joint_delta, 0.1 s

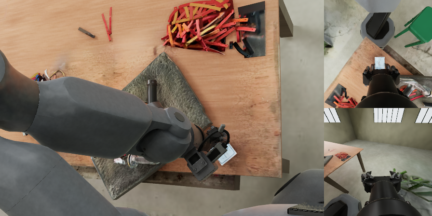R joints -131 50 110 122 50 -36 -55, 297 -458 254, 76 28 -59, 37 -93 2, 90. L joints 108 60 -25 -138 -15 15 12, 210 260 27, 0 0 -100, -64 76 0, 48. Camera 145 -39 874, 18 48 -86, 5 -88 -47

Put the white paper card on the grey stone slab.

L440480507489424495525495
